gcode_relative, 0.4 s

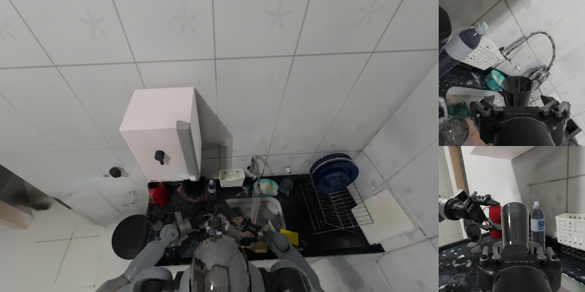R 368 -63 176, 59 80 -13, 79 -60 -11, 57. L 390 3 218, 47 -87 -15, -43 -38 82, 97. Camera -60 -9 1326, 64 -1 -77, -4 -100 -2

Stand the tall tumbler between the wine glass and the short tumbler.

T1 G91 G1 X0.0 Y0.0 Z0.0 A0.0 B0.0 C0.0 S16.4
T2 G91 G1 X13.7 Y-25.7 Z-5.1 A0.0 B0.0 C0.5 S82.5
